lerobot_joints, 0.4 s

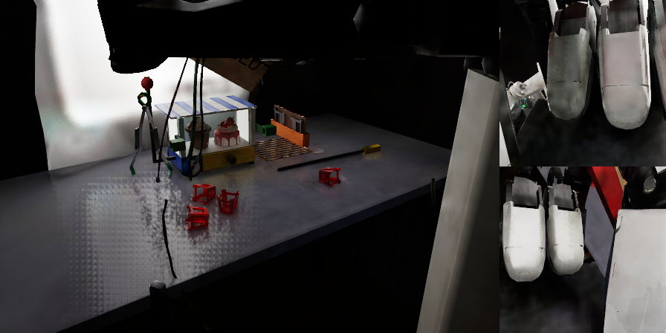R joints 8 -71 76 54 -78 132, 458 14 302, 62 41 -67, 72 -64 28, 19, tips 41 93 67, 43 47 72, 27 74 5, 41 73 -7, 56 69 -19. L joints -15 -58 40 59 31 38, 474 56 343, 23 -31 -92, 64 -66 38, 4, tips 35 -88 70, 36 -58 72, 19 -74 13, 33 -75 -3, 47 -74 -14. Camera -288 583 412, 73 -56 -38, -61 -79 0
{"right_j1.pos": 7.8, "right_j2.pos": -70.7, "right_j3.pos": 76.1, "right_j4.pos": 54.1, "right_j5.pos": -77.8, "right_j6.pos": 131.5, "right_grip.pos": 20, "right_thumb_x.pos": 41.2, "right_thumb_y.pos": 93.2, "right_thumb_z.pos": 66.9, "right_index_x.pos": 42.5, "right_index_y.pos": 46.9, "right_index_z.pos": 71.9, "right_middle_x.pos": 27.0, "right_middle_y.pos": 73.9, "right_middle_z.pos": 4.6, "right_ring_x.pos": 41.3, "right_ring_y.pos": 72.6, "right_ring_z.pos": -7.1, "right_little_x.pos": 56.3, "right_little_y.pos": 69.0, "right_little_z.pos": -18.9, "left_j1.pos": -15.2, "left_j2.pos": -58.0, "left_j3.pos": 40.2, "left_j4.pos": 59.2, "left_j5.pos": 31.2, "left_j6.pos": 37.6, "left_grip.pos": 4, "left_thumb_x.pos": 35.3, "left_thumb_y.pos": -88.2, "left_thumb_z.pos": 69.7, "left_index_x.pos": 35.6, "left_index_y.pos": -57.5, "left_index_z.pos": 71.8, "left_middle_x.pos": 19.2, "left_middle_y.pos": -73.9, "left_middle_z.pos": 13.0, "left_ring_x.pos": 32.6, "left_ring_y.pos": -75.1, "left_ring_z.pos": -2.5, "left_little_x.pos": 46.8, "left_little_y.pos": -74.4, "left_little_z.pos": -14.4}

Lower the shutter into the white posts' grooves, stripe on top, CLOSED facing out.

{"right_j1.pos": 11.0, "right_j2.pos": -67.6, "right_j3.pos": 72.0, "right_j4.pos": 53.0, "right_j5.pos": -79.1, "right_j6.pos": 134.7, "right_grip.pos": 27, "right_thumb_x.pos": 41.2, "right_thumb_y.pos": 93.2, "right_thumb_z.pos": 66.9, "right_index_x.pos": 42.5, "right_index_y.pos": 47.3, "right_index_z.pos": 71.8, "right_middle_x.pos": 27.0, "right_middle_y.pos": 73.9, "right_middle_z.pos": 4.7, "right_ring_x.pos": 41.3, "right_ring_y.pos": 72.6, "right_ring_z.pos": -7.2, "right_little_x.pos": 56.3, "right_little_y.pos": 69.0, "right_little_z.pos": -18.9, "left_j1.pos": -15.2, "left_j2.pos": -58.0, "left_j3.pos": 40.2, "left_j4.pos": 59.3, "left_j5.pos": 31.2, "left_j6.pos": 37.7, "left_grip.pos": 0, "left_thumb_x.pos": 35.3, "left_thumb_y.pos": -88.2, "left_thumb_z.pos": 69.7, "left_index_x.pos": 35.6, "left_index_y.pos": -57.5, "left_index_z.pos": 71.8, "left_middle_x.pos": 19.2, "left_middle_y.pos": -73.9, "left_middle_z.pos": 13.0, "left_ring_x.pos": 32.6, "left_ring_y.pos": -75.1, "left_ring_z.pos": -2.5, "left_little_x.pos": 46.8, "left_little_y.pos": -74.4, "left_little_z.pos": -14.4}
